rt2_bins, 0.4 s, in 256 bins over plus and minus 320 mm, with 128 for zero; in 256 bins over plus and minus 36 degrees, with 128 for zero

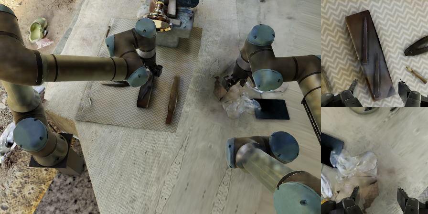R 247 -310 211, 0 0 -100, -42 91 0, 65. L 360 59 100, 0 1 -100, 44 90 0, 70. Camera -295 -17 1115, 43 1 -90, 5 -100 1

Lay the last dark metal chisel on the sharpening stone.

0 128 128 128 128 128 128 63 134 145 135 128 128 142 52
